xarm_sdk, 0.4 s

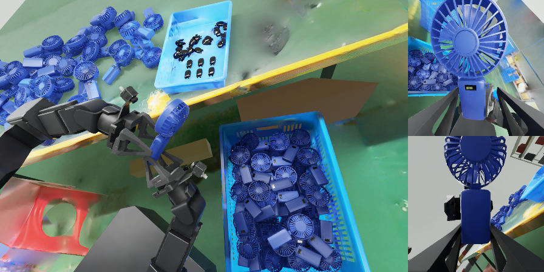R 457 -83 116, 32 76 57, 64 27 -72, 47. L 481 -90 150, 14 -90 -40, -66 -39 64, 71. Camera 454 -407 561, 21 46 -86, 56 -78 -28
right.set_servo_cartesian([457.2, -83.3, 116.0, -51.8, -23.7, -40.5])
right.set_gripper_position(399)
left.set_servo_cartesian([480.6, -90.3, 149.6, 122.1, -41.1, -13.4])
left.set_gripper_position(603)

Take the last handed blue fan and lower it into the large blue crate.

right.set_servo_cartesian([467.6, -157.7, 36.5, -84.9, -25.7, -37.2])
right.set_gripper_position(15)
left.set_servo_cartesian([473.9, -26.6, 194.2, 122.1, -42.0, -12.4])
left.set_gripper_position(611)
